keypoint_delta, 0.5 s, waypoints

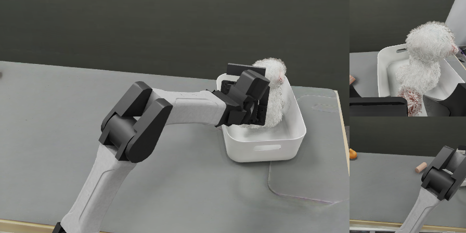R 184 865 950, 23 49 84, 97 -3 -24, 69. Camera 966, 0 68 74, 100 0 0

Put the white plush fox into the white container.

R497494498496499502507500498
